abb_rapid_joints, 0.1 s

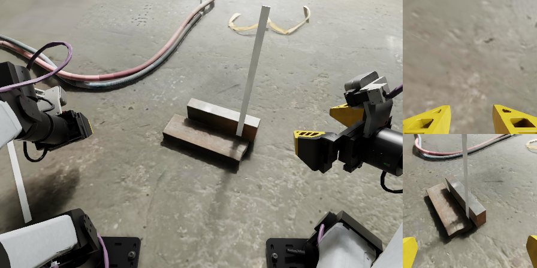R joints -46 42 42 -76 -64 -69, 179 -202 212, 72 55 -42, 57 -82 -8, 93. L joints 23 66 37 -34 11 -1, 252 304 78, 48 0 -88, 32 -93 17, 35. Camera -80 -11 562, 57 3 -82, 1 -100 -2
T_ROB_R: MoveAbsJ [-46.0,42.0,42.4,-76.4,-64.3,-69.4], vmax, fine, tool0;
T_ROB_R: g_MoveTo 93.2;
T_ROB_L: MoveAbsJ [23.3,65.6,36.7,-34.2,10.8,-0.9], vmax, fine, tool0;
T_ROB_L: g_MoveTo 35.4;

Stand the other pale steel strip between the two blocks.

T_ROB_R: g_MoveTo 93.3;
T_ROB_L: MoveAbsJ [28.8,70.2,41.5,-40.4,12.0,6.0], vmax, fine, tool0;
T_ROB_L: g_MoveTo 35.9;
